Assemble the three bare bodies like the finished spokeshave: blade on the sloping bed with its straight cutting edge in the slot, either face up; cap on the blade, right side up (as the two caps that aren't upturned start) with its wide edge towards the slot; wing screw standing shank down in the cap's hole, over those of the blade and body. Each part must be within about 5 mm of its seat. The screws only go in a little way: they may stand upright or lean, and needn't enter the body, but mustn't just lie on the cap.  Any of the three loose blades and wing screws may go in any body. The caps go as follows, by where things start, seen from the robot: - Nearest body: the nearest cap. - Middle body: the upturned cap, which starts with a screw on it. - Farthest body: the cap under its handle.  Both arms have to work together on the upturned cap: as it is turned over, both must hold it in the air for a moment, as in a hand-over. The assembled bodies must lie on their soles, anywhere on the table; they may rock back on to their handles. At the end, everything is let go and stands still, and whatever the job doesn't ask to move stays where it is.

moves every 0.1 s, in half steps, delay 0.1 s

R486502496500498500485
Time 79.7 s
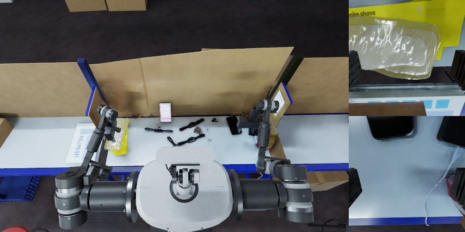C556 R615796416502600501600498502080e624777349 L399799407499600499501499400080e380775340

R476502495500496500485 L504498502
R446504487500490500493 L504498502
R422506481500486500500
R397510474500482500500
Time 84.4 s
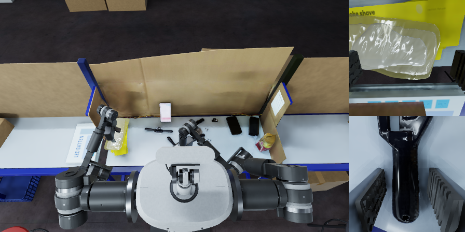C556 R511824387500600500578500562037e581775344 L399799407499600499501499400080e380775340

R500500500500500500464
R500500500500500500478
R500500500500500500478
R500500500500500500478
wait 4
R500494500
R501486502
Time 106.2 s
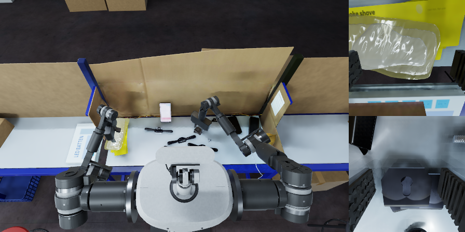C556 R541823435496600502579504439056e600759369 L399799407499600499501499400080e380775340

hold
R501502502
R502502503
R502502503
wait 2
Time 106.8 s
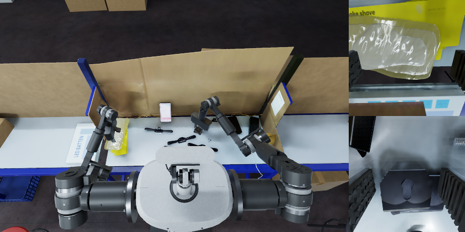C556 R542823436496600502579504439056e600759369 L399799407499600499501499400080e380775340

R500502500
hold
R500500500
R500500500
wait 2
R500500500500500500495
R500500500500500500495
R500500500500500500492
R500500500500500500492
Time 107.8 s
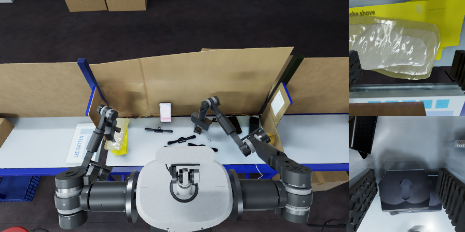C556 R542823436496600502579504439051e600759369 L399799407499600499501499400080e380775340

R500500500500500500492
R500500500500500500492
R500500500500500500492
R500500500500500500495
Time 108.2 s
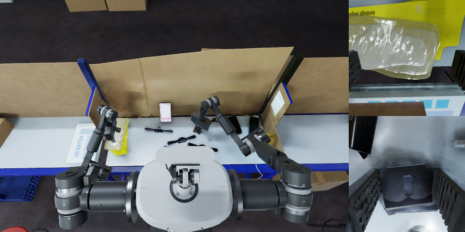C556 R542823436496600502579504439044e600759369 L399799407499600499501499400080e380775340

R500500500500500500495
R500500500500500500506
hold
hold
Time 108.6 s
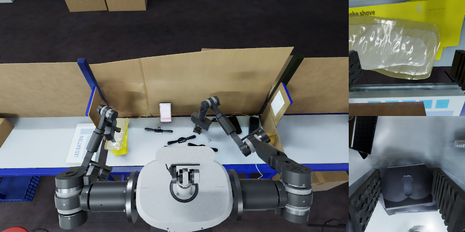C556 R542823436496600502579504439044e600759369 L399799407499600499501499400080e380775340

hold
R500496500
R500490500
R502478492503498498500
R504468484508498493500
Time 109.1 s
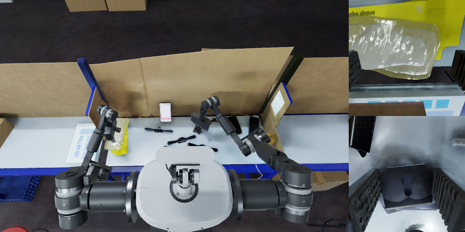C556 R542822435497600502579504439044e600759369 L399799407499600499501499400080e380775340

R506468455517492485500
R504470428526488480500
R506480399533482474500
R507488380539478468500
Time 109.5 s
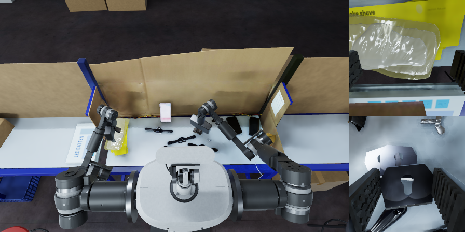C556 R543815425508598517583503444044e605764364 L399799407499600499501499400080e380775340

R505492370541476467500e516548444
R504492368541476467500e502542448
R499494375537478469500
R498494385536478470500
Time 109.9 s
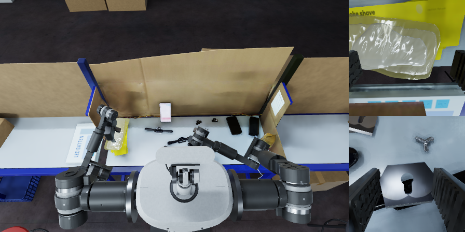C556 R546812400527583548590496457044e609772355 L399799407499600499501499400080e380775340

R499498419528482477500
R500500449518486483500
R502500480508494491500
R500504500503498498500
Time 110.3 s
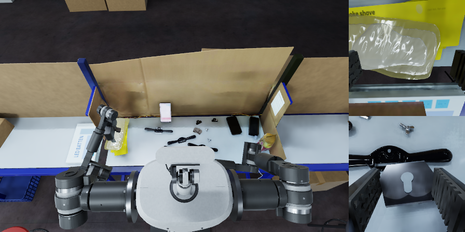C556 R547812385533568565593488465044e606775351 L399799407499600499501499400080e380775340

R500502504
Re501494509
Re501494509
hold
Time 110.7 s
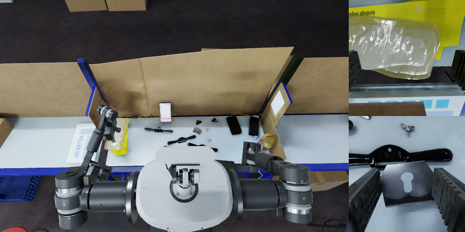C556 R547812385533568566593488465044e606774351 L399799407499600499501499400080e380775340

hold
hold
R505500516
R508500530
R513496550
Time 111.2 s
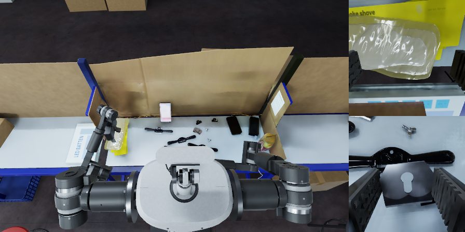C556 R547812387533568566593489466044e607773353 L399799407499600499501499400080e380775340

R517496564502500499500
R517500564
R513504555
R504510530
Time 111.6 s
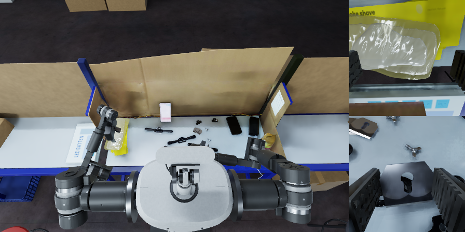C556 R549812399532567567593489466044e610771356 L399799407499600499501499400080e380775340

R497516511
R496510500
hold
hold
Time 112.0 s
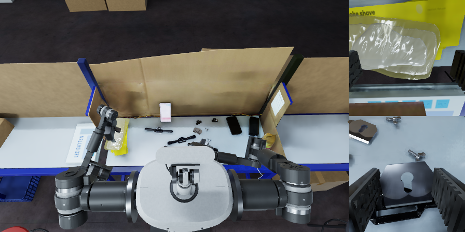C556 R549814402533567567593488465044e611770357 L399799407499600499501499400080e380775340

hold
R498506501
R498512501500498500500
R498518501
R497520502
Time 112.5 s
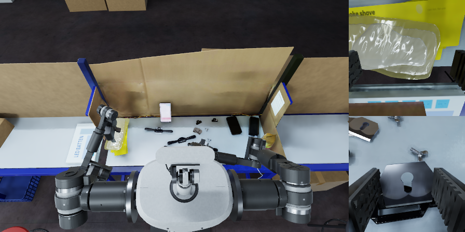C556 R549816402532567567593489466044e610771356 L399799407499600499501499400080e380775340

R492516502498496501500
R490510503499496503500
R496506505500490512500
R498506504498482520500
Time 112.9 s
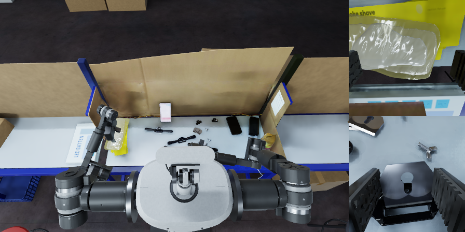C556 R546818403528568568595491469044e612771356 L399799407499600499501499400080e380775340

R506506503496486514500
R510506501497494506500
R505504501
R503502501e507492508
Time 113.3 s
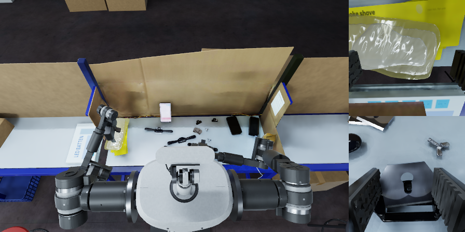C556 R546819403516571568597499477044e620770355 L399799407499600499501499400080e380775340

Re503492510
hold
hold
hold
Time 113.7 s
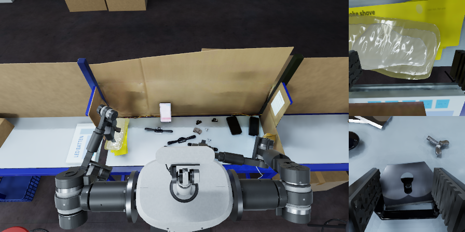C556 R547819403516572568597499478044e620770356 L399799407499600499501499400080e380775340

hold
R500500500500500500514
R500500500500500500511
hold
hold
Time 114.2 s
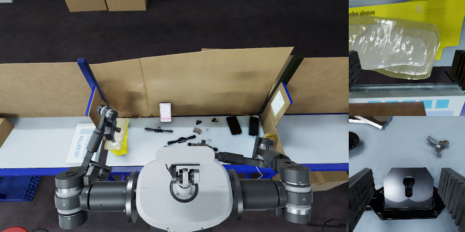C556 R547819403516572568597499478056e620770356 L399799407499600499501499400080e380775340

R500496496e500490512
R497490490e497488515
R509482495492498502500
R522478501484498505500
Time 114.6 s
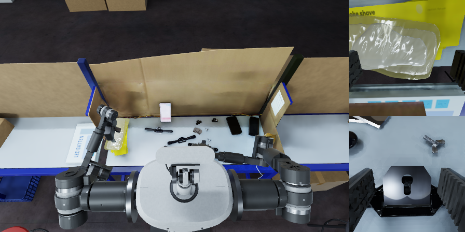C556 R546818401515574566598499478056e622767358 L399799407499600499501499400080e380775340

R536482514482500506500
R536490518483500507500
R526504517487500505500
R514514513489500502500e517482513
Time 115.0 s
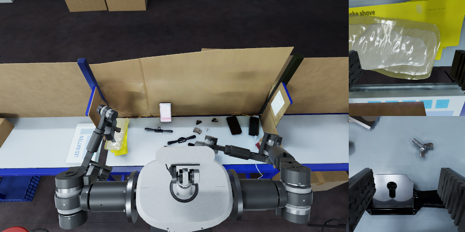C556 R552816403512581557598501479056e628764361 L399799407499600499501499400080e380775340

R507514512485500502500e510478517
R506510518483500503500
R506508518484502505500
R505510513486502504500
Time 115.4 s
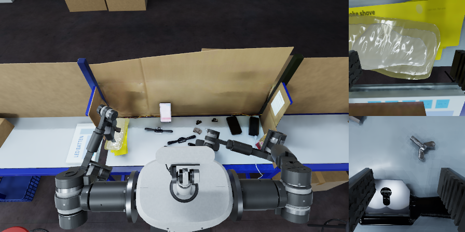C556 R553819405509588547598501479056e631761363 L399799407499600499501499400080e380775340

R505506509489502502500
R504504507494500501500
R500502504e503488510
Re501490509
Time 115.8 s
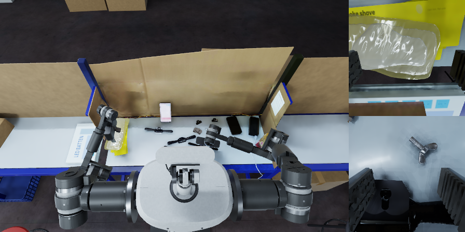C556 R553821406508591541598501479056e632760363 L399799407499600499501499400080e380775340

hold
R500498500
R500496500
hold
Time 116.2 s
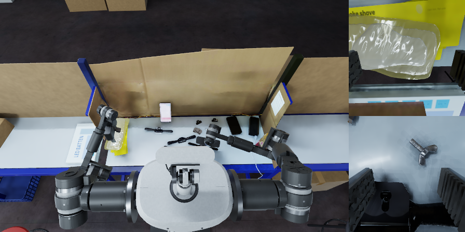C556 R553820407508591541598501479056e632759364 L399799407499600499501499400080e380775340

R500496500
R500496500
R500496500e502486511
R500496500e501484513
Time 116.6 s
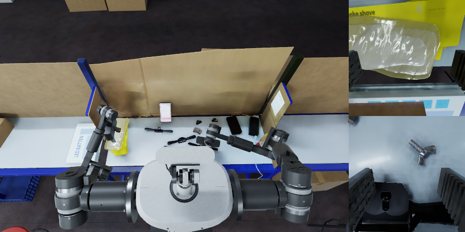C556 R553820406508591541598501479056e632759365 L399799407499600499501499400080e380775340

R502494503
R501494502
R493482495491500501500
R484470488481500504500
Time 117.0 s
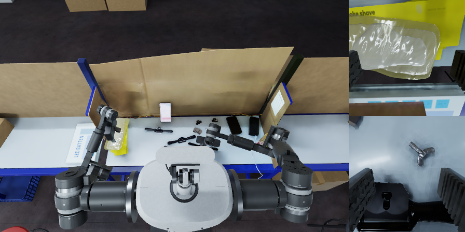C556 R554819406508591540598500479056e632756367 L399799407499600499501499400080e380775340

R476466486472502507500
R469470483466502508500
R480482493481500507500
R494494501
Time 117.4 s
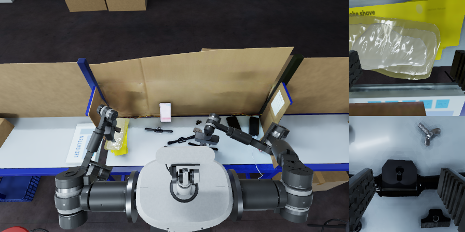C556 R549813403504598521598500478056e629754370 L399799407499600499501499400080e380775340

hold
hold
hold
R497500515500494500515
R495498531502488499515
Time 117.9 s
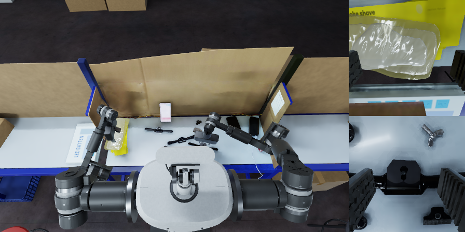C556 R548813404503598520598501481065e629753371 L399799407499600499501499400080e380775340

R491498561502474499505
R489496588503462501500
R489492613504454500500
R487490625504448500500
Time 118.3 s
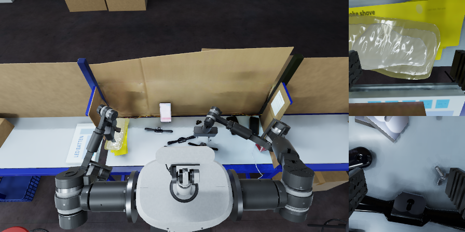C556 R546813417498598522600501504070e628749374 L399799407499600499501499400080e380775340

R486492626505450501500e474476522
R486496624505452501500e463482519
R486506596503464501500
R487514570502476499500
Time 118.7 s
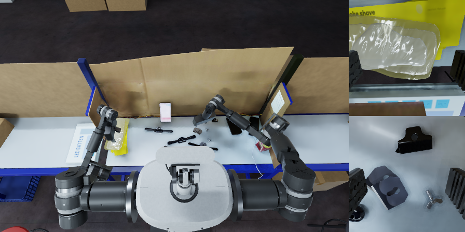C556 R543812442490597523591500541070e623743378 L399799407499600499501499400080e380775340

R489516541500486500500
R492516518
R496508505
hold
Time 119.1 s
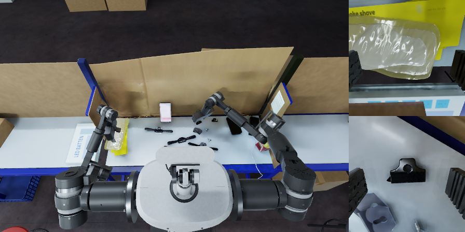C556 R542815450488597522587500549070e618742380 L399799407499600499501499400080e380775340

hold
hold
R500510504502498499495
R498522508502496499495
R496532509501494502492
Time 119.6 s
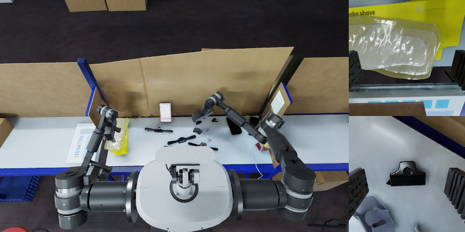C556 R541816451487596523587500550068e617742380 L399799407499600499501499400080e380775340

R494540510499494503492
R496532505498496501492
R497518502499500498494
R498508501
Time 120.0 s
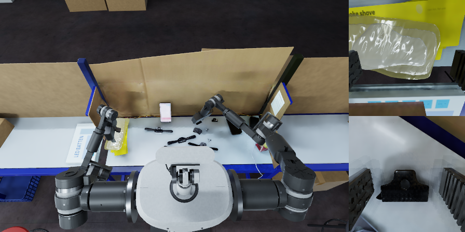C556 R541823453486596522585500553058e615744379 L399799407499600499501499400080e380775340

hold
hold
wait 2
R500498500500500500495
R500500500500500500495
